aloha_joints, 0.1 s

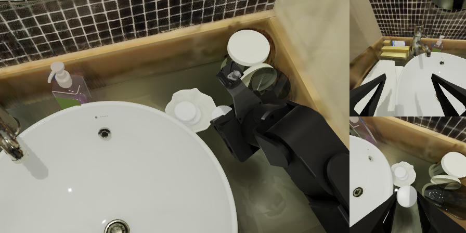R joints -20 14 11 -91 -17 6 67, 524 -189 99, 64 17 -75, 30 -95 5, 43. L joints -1 -6 2 114 6 1 -43, 442 241 160, 93 2 -36, 2 -100 0, 99. Camera 315 -12 622, 42 -16 -89, -36 -93 0
[-0.022, -0.106, 0.036, 1.984, 0.107, 0.016, -0.756, 0.99, -0.354, 0.251, 0.200, -1.588, -0.302, 0.105, 1.167, 0.43]

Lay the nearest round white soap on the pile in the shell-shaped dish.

[-0.022, -0.106, 0.036, 1.984, 0.107, 0.016, -0.756, 0.99, -0.453, 0.186, 0.232, -1.461, -0.304, 0.103, 1.157, 0.32]
